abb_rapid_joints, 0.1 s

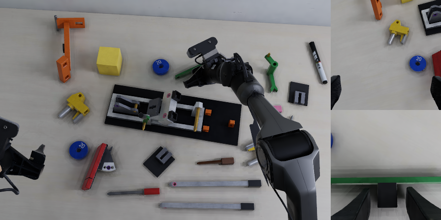R joints 20 140 -105 19 28 -28, 546 -65 21, 48 32 -82, 56 -83 0, 39. L joints 6 43 -45 -3 57 24, 205 310 256, 65 3 -76, -21 -95 -21, 100. Camera -1 -14 951, 40 4 -91, 10 -99 0
T_ROB_R: MoveAbsJ [20.4,139.7,-105.0,18.8,27.5,-28.2], vmax, fine, tool0;
T_ROB_R: g_MoveTo 38.7;
T_ROB_L: MoveAbsJ [6.0,43.3,-45.0,-3.3,57.1,24.1], vmax, fine, tool0;
T_ROB_L: g_MoveTo 100.0;

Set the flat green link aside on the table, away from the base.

T_ROB_R: MoveAbsJ [20.5,140.1,-105.5,18.5,28.0,-27.6], vmax, fine, tool0;
T_ROB_R: g_MoveTo 33.6;
